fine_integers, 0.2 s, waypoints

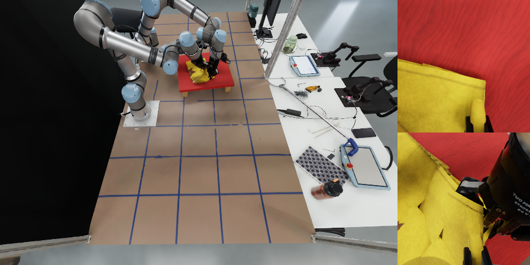R 473 -142 229, 30 37 -88, 86 -50 8, 12. L 528 -123 125, -18 -12 -98, 56 -83 0, 12. Camera 468 -1109 985, -3 50 -87, 100 0 -3
47317,-14168,22885,-24926,-14627,-6829,1159,52842,-12271,12487,29295,9028,-3150,1172

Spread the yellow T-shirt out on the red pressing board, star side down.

47281,-14221,22961,-25018,-14626,-6641,0,52909,-12256,12571,29344,8936,-3173,35
